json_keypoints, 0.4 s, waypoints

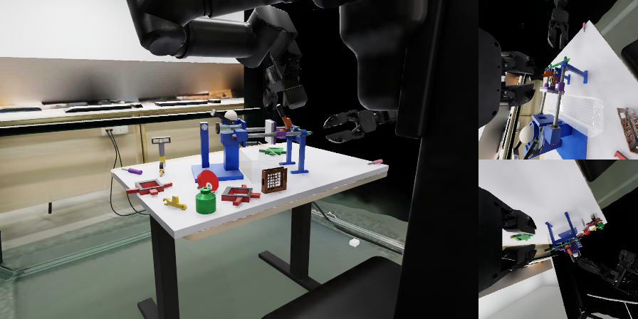R 321 -211 114, 51 83 -24, 39 3 92, 27. L 328 22 220, 60 -50 -63, 45 86 -25, 26. Camera -407 690 313, 79 -55 -26, -57 -82 0
{"right": {"points": [259.4, -310.5, 142.8, 311.5, -212.1, 92.0, 330.0, -210.8, 135.5]}, "left": {"points": [256.4, 82.2, 295.7, 338.2, 41.7, 214.6, 317.5, 2.5, 226.2]}}

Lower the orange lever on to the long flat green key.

{"right": {"points": [217.5, -342.3, 149.9, 265.4, -253.3, 80.8, 295.6, -253.3, 118.8]}, "left": {"points": [252.1, 86.0, 289.7, 336.4, 39.1, 214.5, 314.5, 0.2, 228.8]}}
